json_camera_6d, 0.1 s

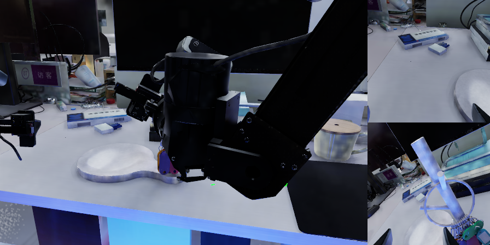R -27 -32 465, -20 -31 93, 85 41 32, 45. L -319 3 563, 13 -12 98, 99 2 -13, 88. Camera 315, 0 -95 -32
{"right": {"position": [-0.027, -0.032, 0.465], "rotation": [0.481, -0.859, -0.178, 0.853, 0.410, 0.323], "gripper": 0.045}, "left": {"position": [-0.319, 0.003, 0.563], "rotation": [0.008, -0.993, -0.118, 0.992, 0.023, -0.127], "gripper": 0.088}}

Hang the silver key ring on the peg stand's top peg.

{"done": true}
